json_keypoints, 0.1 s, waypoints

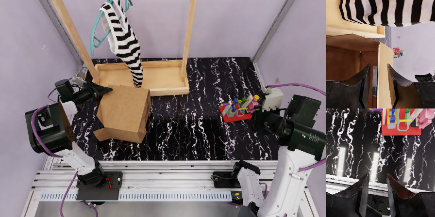R 170 -323 252, 69 13 -71, 18 -98 -1, 30. L 400 289 155, 69 -69 -20, -4 -32 95, 30. Camera -118 7 853, 51 2 -86, 0 -100 -2
{"right": {"points": [86.8, -337.9, 336.5, 165.7, -297.8, 251.7, 174.6, -347.3, 251.4]}, "left": {"points": [316.5, 371.9, 179.1, 398.7, 280.9, 178.3, 400.7, 297.0, 131.0]}}

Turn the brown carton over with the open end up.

{"right": {"points": [87.8, -338.1, 337.1, 166.1, -297.5, 251.9, 175.2, -347.2, 251.6]}, "left": {"points": [315.3, 371.6, 176.4, 397.3, 280.5, 175.6, 399.6, 296.6, 128.4]}}
